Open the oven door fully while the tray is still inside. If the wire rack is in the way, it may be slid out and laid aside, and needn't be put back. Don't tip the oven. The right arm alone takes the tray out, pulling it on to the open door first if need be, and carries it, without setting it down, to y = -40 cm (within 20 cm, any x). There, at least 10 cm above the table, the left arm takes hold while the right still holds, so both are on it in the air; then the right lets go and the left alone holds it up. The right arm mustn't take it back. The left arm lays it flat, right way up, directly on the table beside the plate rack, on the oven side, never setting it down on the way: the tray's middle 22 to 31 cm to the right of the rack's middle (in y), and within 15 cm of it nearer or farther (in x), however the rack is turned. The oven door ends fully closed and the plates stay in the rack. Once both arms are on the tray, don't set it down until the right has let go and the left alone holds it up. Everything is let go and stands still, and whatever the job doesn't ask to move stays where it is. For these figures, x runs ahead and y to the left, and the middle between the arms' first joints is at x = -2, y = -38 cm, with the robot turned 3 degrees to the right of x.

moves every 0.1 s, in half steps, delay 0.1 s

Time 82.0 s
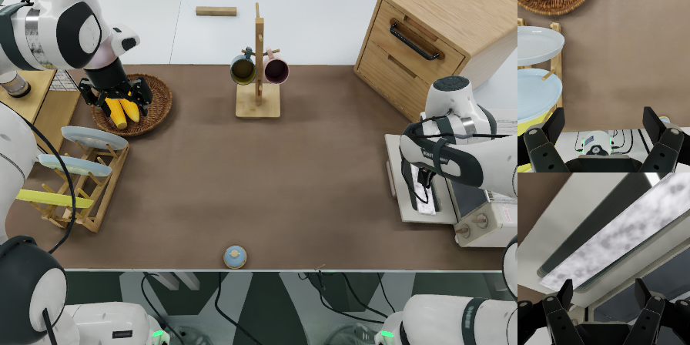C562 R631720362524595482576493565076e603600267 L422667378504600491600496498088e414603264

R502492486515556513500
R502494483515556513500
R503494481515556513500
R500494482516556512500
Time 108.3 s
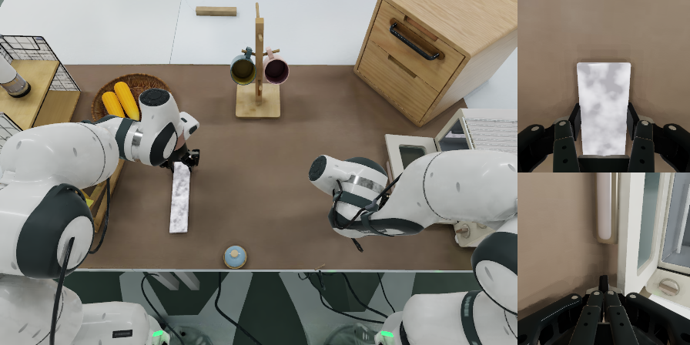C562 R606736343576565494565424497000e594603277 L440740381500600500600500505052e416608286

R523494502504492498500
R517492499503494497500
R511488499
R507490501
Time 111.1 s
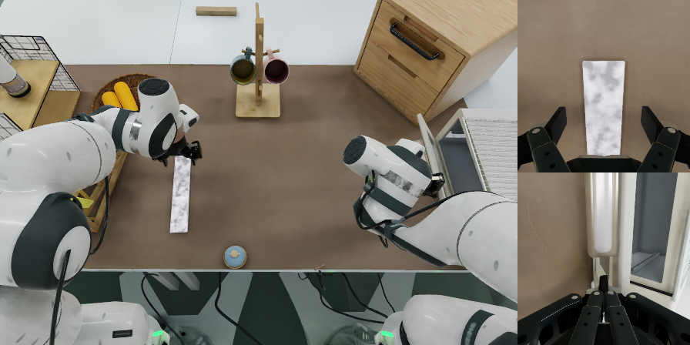C562 R626706345577563499563423498000e590603244 L441729382498600499600502505088e417606280

R547454483 L513390488
R547466486 L513394488
R551474491 L515396489
R552478496 L516396491500504494500
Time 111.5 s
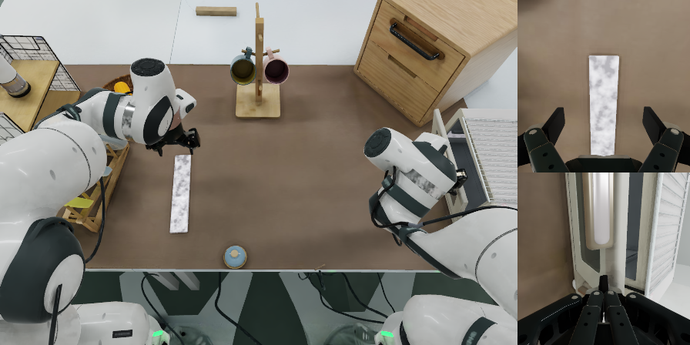C562 R634700342577564498564423497000e590605236 L441713381498600500600502506088e418604272

R545488500 L516394491500504494500
R534496504 L518392492500504494500
R526500507 L518394492500504494500
R523502507 L519394490498504493500
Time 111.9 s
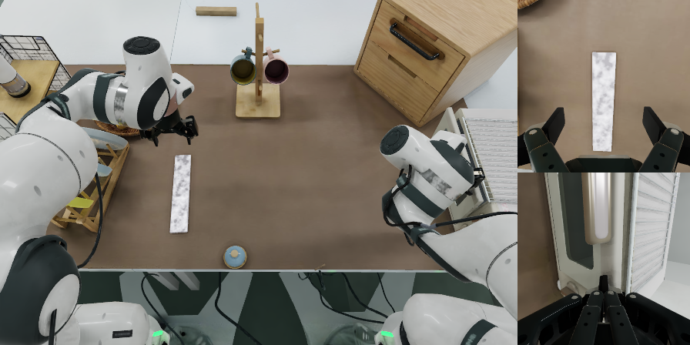C562 R641697341577564497563423497000e590605234 L442699381497600500600503507088e418604267

R522504509 L521394492498504493500
R522504509 L519396493498506493500
R522504509 L521396495500506492500
R522504509 L521394495500506492500
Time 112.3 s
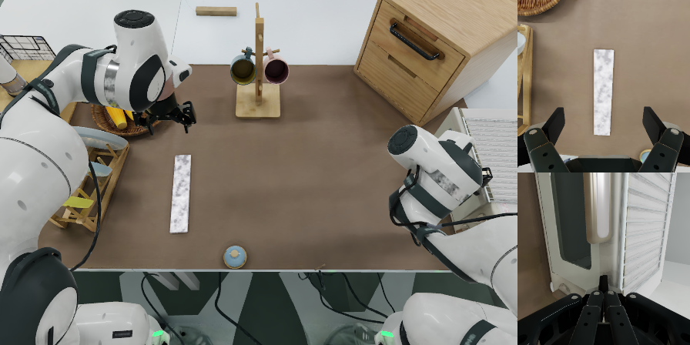C562 R644697341577563497563423497000e590606233 L442686380497600500600503507088e418603264

R520504510 L521396495500506492500
R513506509 L518396495500506492500
R509506508 L520396496500506492500
R509506508 L520396496498506493500
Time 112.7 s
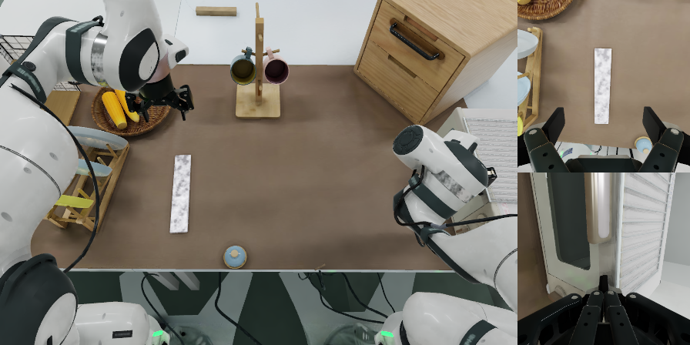C562 R646696341577564498564423498000e590606233 L443669379497600500600503507088e418603262

R509506508 L520396496498506493500
R509506508 L521396497498506493500
R509506508 L523398502498506493500
R509506508 L523398504498506493500
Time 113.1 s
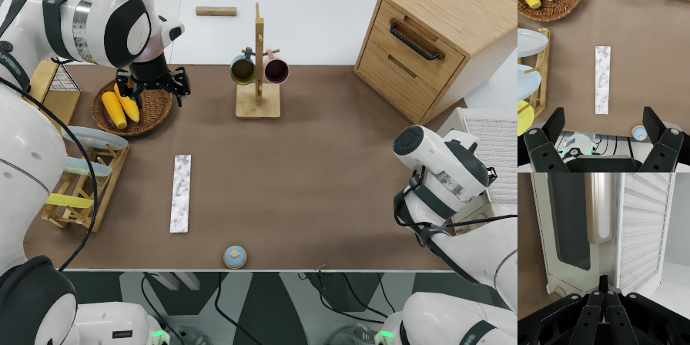C562 R646696341577564498564423498000e590606232 L444656378497600500600503507088e418603262

R510504506 L523400507498504493500
R509504505 L522408512498504493500
R510504504 L521432513498504493500
R510504504 L521442516498504496500
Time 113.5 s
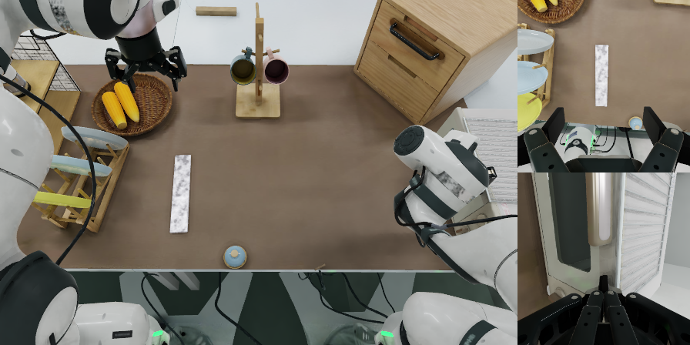C562 R646697342577564499564423498000e590606232 L445640376498600501600502506088e418604265

R509504502 L521450513
R509504502e512494513 L521454513
R509504502e512494513 L518456513
R509504502 L514462515
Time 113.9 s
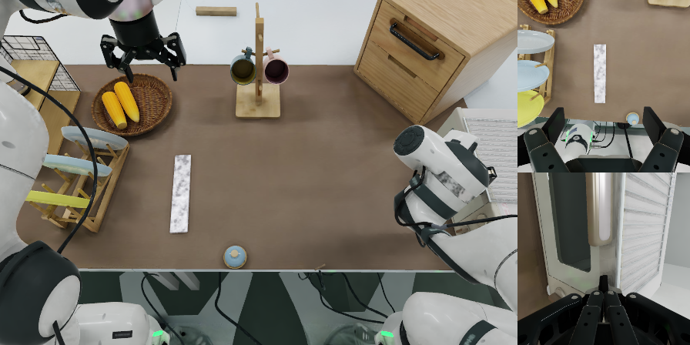C562 R646697342577564499564423498000e590606232 L446634376499600500600501506088e418604268

R509504502 L512468513
R509504502 L512472513
R509504502 L512474513
R509504502 L512476511
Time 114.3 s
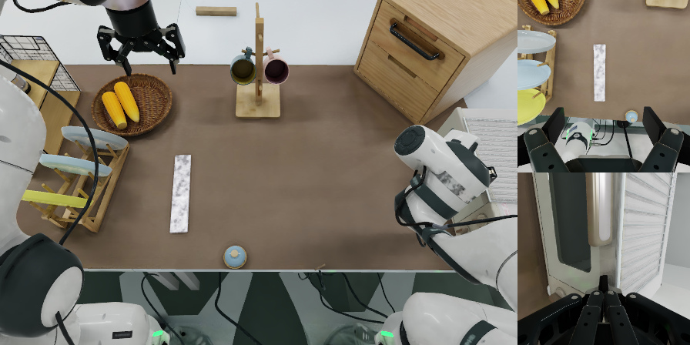C562 R646697342576565499564424498000e590606232 L446630377499600500600501506088e418604271

R509504502 L512476511
R509504502 L512482511
R509504502 L512488511
R509504502 L511492512
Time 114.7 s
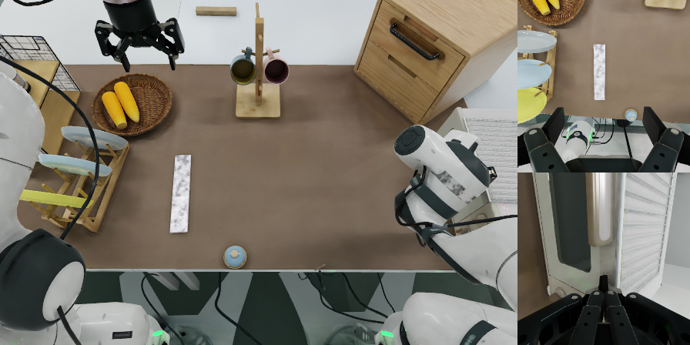C562 R646697342576565499564424498000e590606232 L447628377499600500600501506088e418605273

R509504502 L511494512
R509504502 L510496509
R509504502 L510496509
R509504502 L510496509
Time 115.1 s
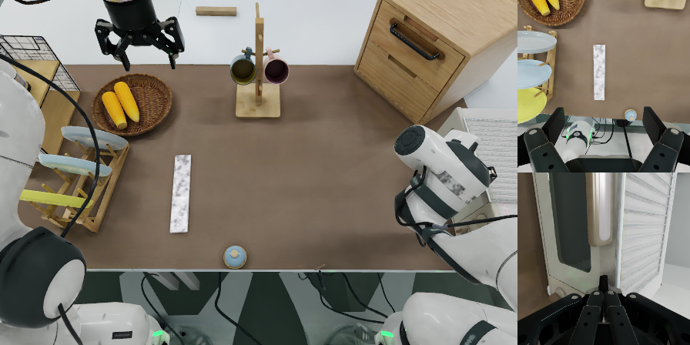C562 R646697342576565499564424498000e590606232 L447627377499600500600501506088e418605273

R509504502 L510494509
R509504502 L510494509
R509504502 L510496509
R509504502 L510496509
R509504502 L509496508
R509504502 L509496508
R509504502 L509496508
R483490504 L509496508
R459478504 L509496508
R434462505499502499540 L509496508
R410450505499502501540 L506496505
R391434502499502507540 L503498505
R384422498499502513540 L500498503
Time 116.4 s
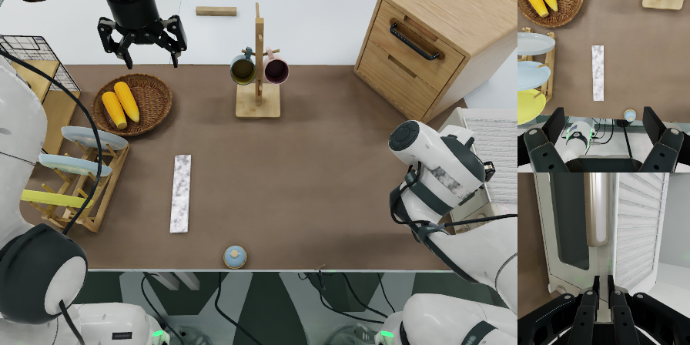C562 R640691343577564499564423498025e591606231 L448627378499600500600501505088e418605274

R384410495498502517540
R382406494497502519540
R406434491497502516537
R427466491495502512525
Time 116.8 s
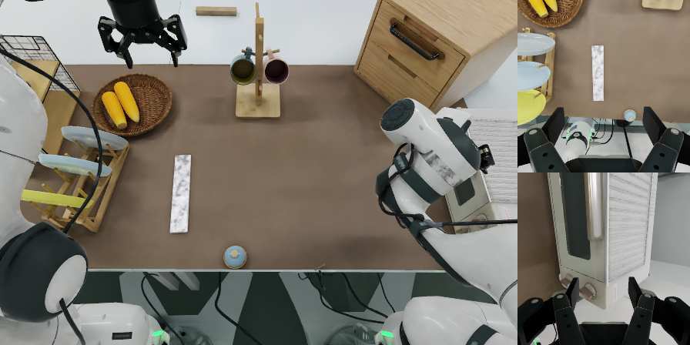C562 R629677344574568500568427496075e591607227 L448627378499600500600501505088e418605275

R446494489492502509513
R455506487493502507500
R457510488493502507500
R457508488493502507500
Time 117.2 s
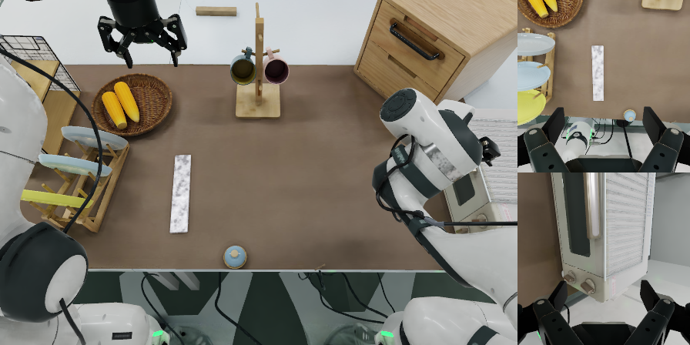C562 R628675344573569500568427496087e592608227 L448627378499600500600501505088e418605275

R457508488493502507500
R457508488493502507500
R457508491493500507500
R457508491493500507500
R463506494495500506500
R468506493495502503500
R470504495
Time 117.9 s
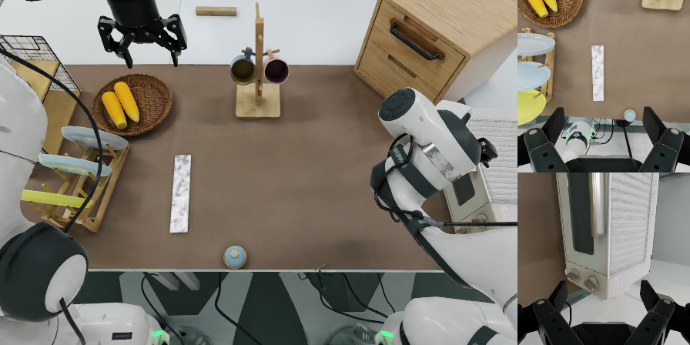C562 R626675343572570500570428497087e592608227 L448627378499600500600501505088e418605275

R470504495
R471506496
R471506496
R471506496
R471506496
R470506497
R470506497
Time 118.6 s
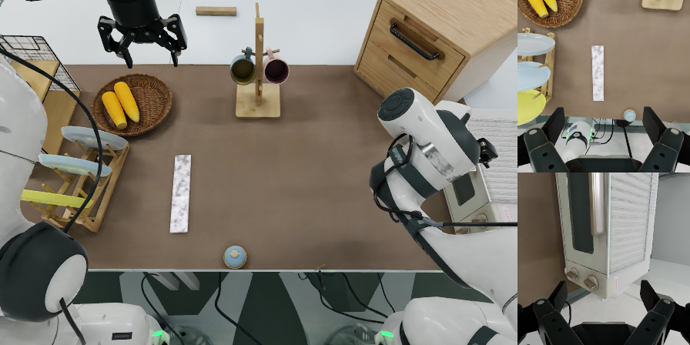C562 R625675343572570499569428497087e592608227 L448627378499600500600501505088e418605275

R474506499
R480506498
R482504500
R482504500
R482504500
R483504498
R483504498
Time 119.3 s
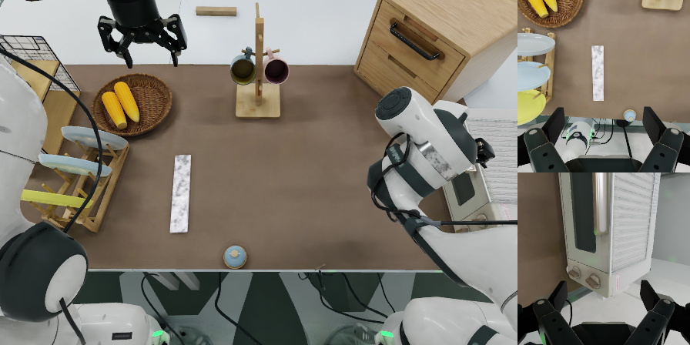C562 R624675343572570498570428498087e592607227 L448627378499600500600501505088e418605275

R484504499
R487504499
R487504499
R487502499
R487502499
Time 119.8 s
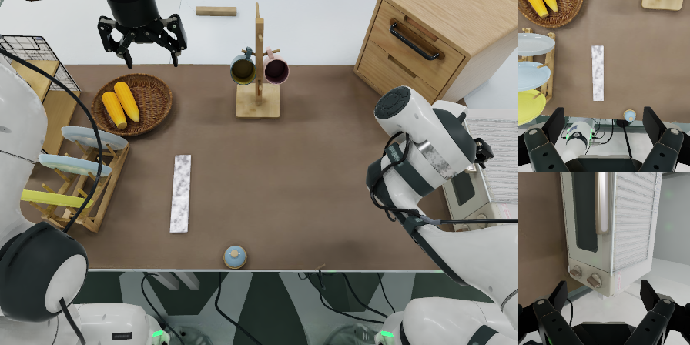C562 R624676343571570498570429498087e592607228 L448627378499600500600501505088e418605275

R490502499
R491502498
R493502499
R493502499
R493502499
R493502499
R493502499
R493502499
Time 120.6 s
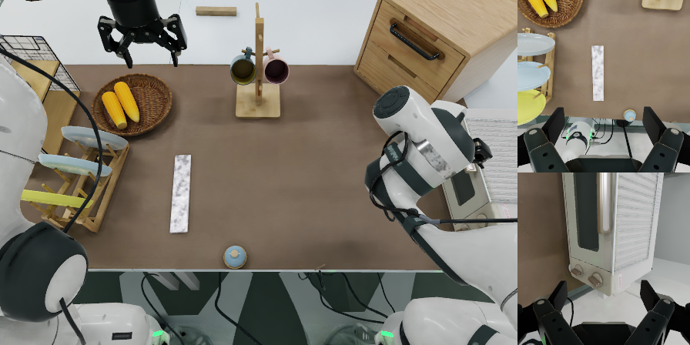C562 R623676343571570498570429498087e592607228 L448627378499600500600501505088e418605275

R496502499
hold
hold
hold
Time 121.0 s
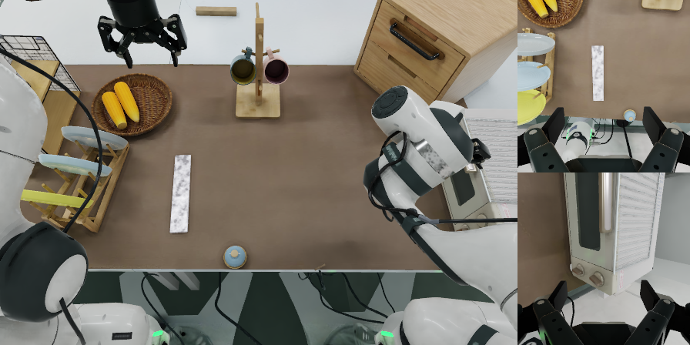C562 R622676343571570498570429498087e592607228 L448627378499600500600501505088e418605275

hold
hold
hold
hold
hold
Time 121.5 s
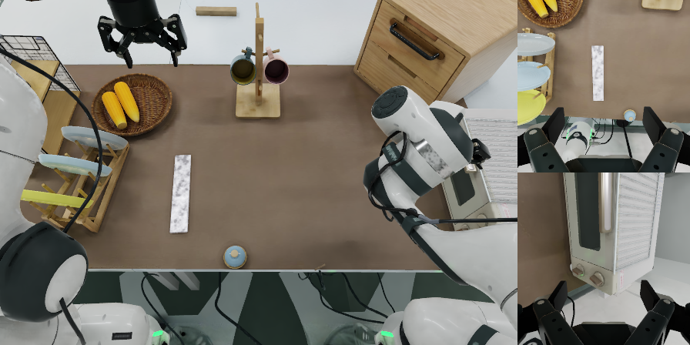C562 R622676343571570497570429498087e592607228 L448627378499600500600501505088e418605275

hold
hold
hold
hold
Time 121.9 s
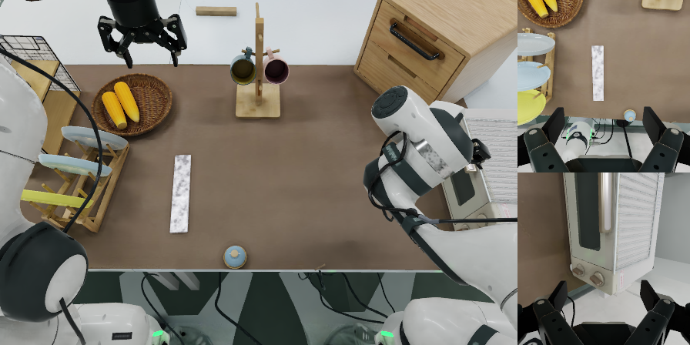C562 R622676343571570497570429498087e592607228 L448627378499600500600501505088e418605275

hold
hold
hold
hold
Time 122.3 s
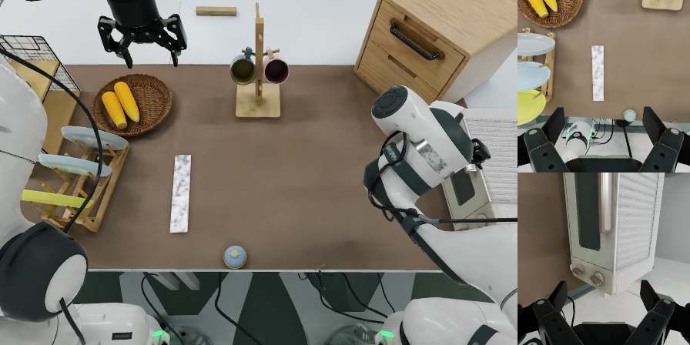C562 R622676343571570497570429498087e592607228 L448627378499600500600501505088e418605275

done
